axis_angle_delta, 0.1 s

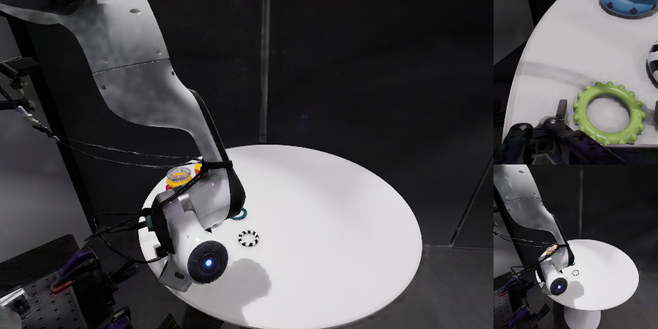R 414 40 10, 21 80 -56, 97 -25 1, 84. Camera 195 -488 541, 59 65 -48, 74 -68 -1

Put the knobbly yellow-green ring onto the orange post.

position: -0.1 0.1 -0.1; rotation: -0.92 0.19 0.35 0.9; gripper: 8.1
